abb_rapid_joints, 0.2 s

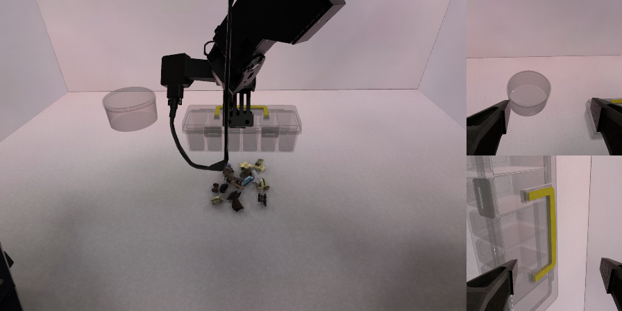R joints 54 23 26 -85 43 37, 367 4 138, 80 -1 -60, 60 -2 80, 69. L joints -5 -55 61 -5 19 0, 270 268 335, 90 -12 -42, -9 -99 9, 69. Camera -101 11 337, 81 1 -59, 1 -100 -1
T_ROB_R: MoveAbsJ [54.3,23.1,26.1,-85.4,43.4,36.5], vmax, fine, tool0;
T_ROB_R: g_MoveTo 68.8;
T_ROB_L: MoveAbsJ [-5.0,-55.2,60.6,-5.0,19.2,-0.2], vmax, fine, tool0;
T_ROB_L: g_MoveTo 68.8;

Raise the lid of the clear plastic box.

T_ROB_R: MoveAbsJ [54.7,24.8,26.1,-85.5,43.5,37.4], vmax, fine, tool0;
